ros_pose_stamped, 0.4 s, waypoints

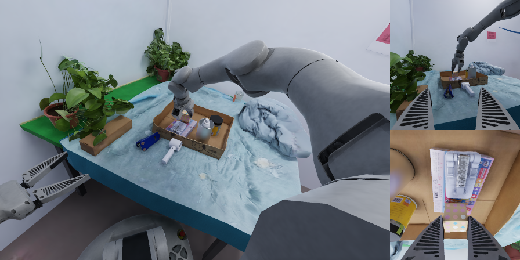R 623 -336 114, 48 -39 -79, 64 77 1, 56. L 285 158 169, 57 -82 0, -82 -57 0, 110. Base. Head -24 41. Camera -110 0 632, 68 -40 -61, -35 -91 20
right_pose: {position: {x: 0.6228, y: -0.3361, z: 0.1137}, orientation: {x: 0.324, y: 0.889, z: -0.108, w: 0.307}}
right_gripper: {position: 0.0560}
left_pose: {position: {x: 0.2854, y: 0.1578, z: 0.1690}, orientation: {x: 0.626, y: -0.328, z: 0.627, w: 0.327}}
left_gripper: {position: 0.1096}
base: {forward: 0.0000, left: 0.0000, turn_left: 0.000}
head: {pan: -0.420, tilt: 0.718}

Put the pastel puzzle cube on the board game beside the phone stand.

right_pose: {position: {x: 0.6247, y: -0.3360, z: 0.1067}, orientation: {x: 0.322, y: 0.889, z: -0.104, w: 0.308}}
right_gripper: {position: 0.0504}
left_pose: {position: {x: 0.2855, y: 0.1578, z: 0.1689}, orientation: {x: 0.626, y: -0.328, z: 0.628, w: 0.326}}
head: {pan: -0.420, tilt: 0.716}
